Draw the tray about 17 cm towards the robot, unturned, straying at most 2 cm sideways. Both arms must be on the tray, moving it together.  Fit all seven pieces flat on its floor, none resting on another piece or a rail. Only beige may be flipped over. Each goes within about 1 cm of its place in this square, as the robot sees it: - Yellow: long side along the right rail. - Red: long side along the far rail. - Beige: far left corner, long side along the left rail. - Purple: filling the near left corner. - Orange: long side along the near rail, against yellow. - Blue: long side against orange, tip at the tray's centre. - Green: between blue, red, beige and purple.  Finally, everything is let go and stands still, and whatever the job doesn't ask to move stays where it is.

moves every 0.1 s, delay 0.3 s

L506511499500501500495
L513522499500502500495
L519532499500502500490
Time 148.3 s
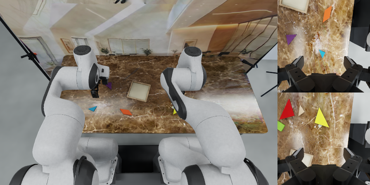C561 R558713369502600501504501400085e557629250 L444713369498600501502501400085e447628250

L519532500500502500493
L515525500
L515526500500501499493
L517528500500502499493
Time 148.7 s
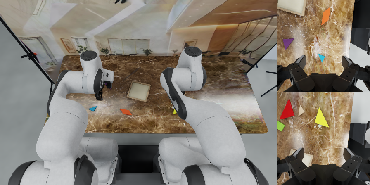C561 R558713369502600501504501400085e557629250 L449722368498600500499500400075e446627252

L517528500
L517527500501502500493
L516527499501502500493
L516527499500502499495
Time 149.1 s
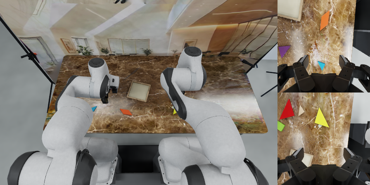C561 R558713369502600501504501400085e557629250 L455733367499600500497500400066e446625257

L516528500500502499493
L517527501500502500493
L517527499500501500493
L517527499500501500493
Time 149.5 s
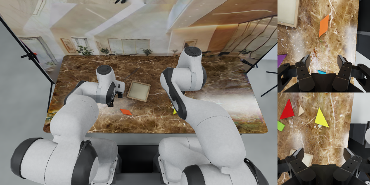C561 R558713369502600501504501400085e557629250 L462744367499600500493500400059e447623264

L516528500500502499493
L516527499
L516527500500502499500
L515524500
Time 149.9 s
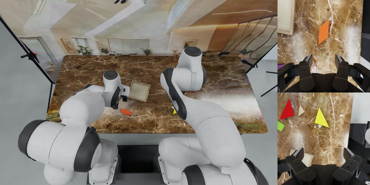C561 R558713369502600501504501400085e557629250 L468755366499600500491500400047e448621275

L515523500
L510516501500501500500
L507511501
L506510500
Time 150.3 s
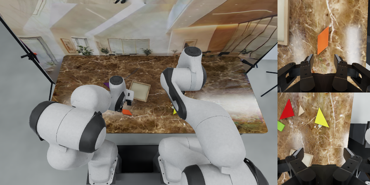C561 R558713369502600501504501400085e557629250 L474766365500600500488500401044e451620288

L507511500
L506510501501501500500
L505507501
L504507500
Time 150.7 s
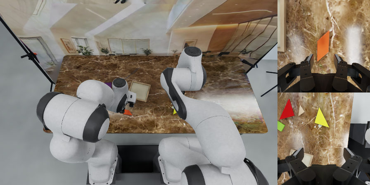C561 R558713369502600501504501400085e557629250 L477771365500600500487500401044e453621295

L504507500
L504507501
L504505501500501500500
L502503500
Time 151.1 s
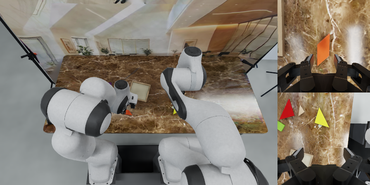C561 R558713369502600501504501400085e557629250 L479774365500600500486500401044e454622300

hold
hold
hold
L499509501
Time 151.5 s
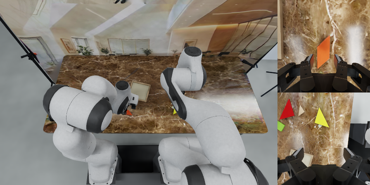C561 R558713369502600501504501400085e557629250 L480776365500600500485500401044e454623303

L499517502
L499521502
L500519503
L500512502
L500509501
L501505501
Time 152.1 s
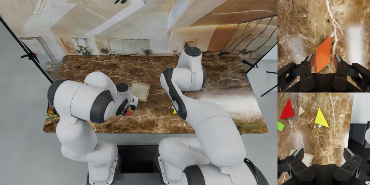C561 R558713369502600501504501400085e557629250 L480782365500600500485500401044e455625310

L500503501
hold
hold
L500500500500499500460
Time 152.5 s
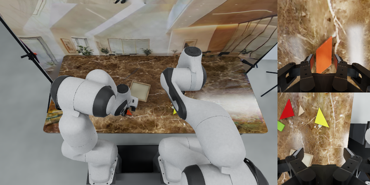C561 R558713369502600501504501400085e557629250 L480785365500600500485500401044e455627315

L500500500500499500460
L500500500500500500460
L500500500499500500468
L500498500499500500469
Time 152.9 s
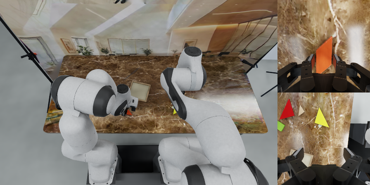C561 R558713369502600501504501400085e557629250 L480785366500600500486500401036e455627316

L500495500500500500469
L497491500
L493489499
L486493499
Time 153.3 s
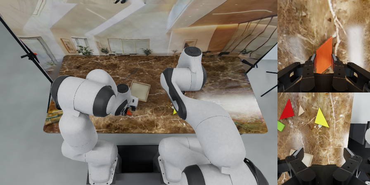C561 R558713369502600501504501400085e557629250 L480785366500600500486500401031e455626315

L482498499
L477500499
L476499500
L477498499
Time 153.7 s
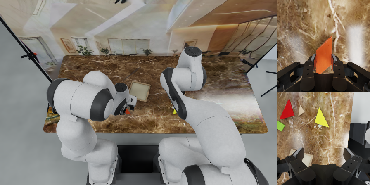C561 R558713369502600501504501400085e557629250 L476782366500600500486500401031e454625311

L480499499
L486503499
L490507500
L496508500
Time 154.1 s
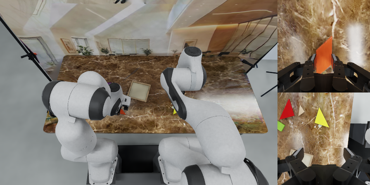C561 R558713369502600501504501400085e557629250 L467782365500600500486500401031e451625311

L499507501
L500503501
hold
L500500500500500500514
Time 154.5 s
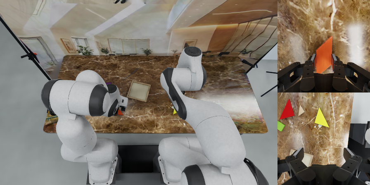C561 R558713369502600501504501400085e557629250 L464785365500600500486500401031e450625313

L500500500500500500512
L500500500500500500512
L500500500500500500505
L500495500
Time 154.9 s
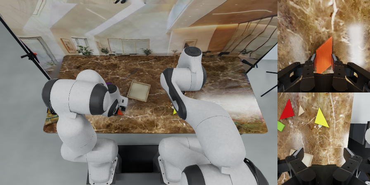C561 R558713369502600501504501400085e557629250 L464785365500600500486500401035e450626314

L500490500
L500478499
L499470498
L499479498
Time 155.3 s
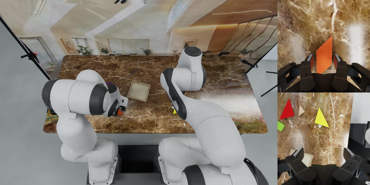C561 R558713369502600501504501400085e557629250 L464785366500600501486500401043e450625312

L499494498
L500504499
hold
L500498502
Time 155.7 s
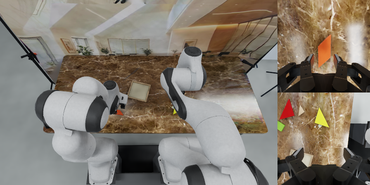C561 R558713369502600501504501400085e557629250 L464776365499600501486500401043e451622300

hold
hold
hold
R494510504500495500494 L504496510500494500500
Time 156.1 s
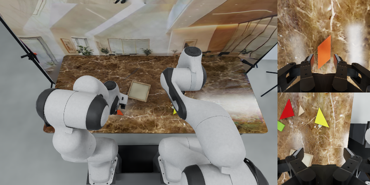C561 R558713369502600501504501400085e557628250 L464777366500600500486500401043e451622301

R487519509500490500494 L509492520500489500500
R481528513500488500487 L513490529499487500500
R481528515499488500491 L514492530499486500500
R485522512499491501494 L511495525499489500500
R485522512500491501491 L511495524500489500493
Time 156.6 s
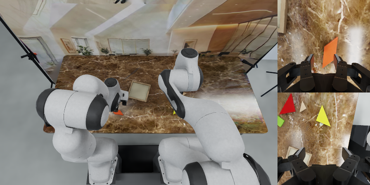C561 R554718371503600502513501401078e558627253 L466774371500600501497501400043e451622302

R483523512500488500491 L512494526500486500493
R484523511500490500493 L512494525500489500500
R484524512500490500490 L513496524499489500500
R485524513500488501490 L513497526500486500500
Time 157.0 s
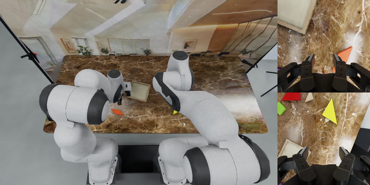C561 R547728376502600501529500404064e559623264 L470771382500600500516500401038e451623307

R484522511499490500491 L511498525500489500500
R484523513500491500490 L511500525499489500500
R483523514500489500491 L512500526499487500500
R485523511500490501491 L512500525500489501500
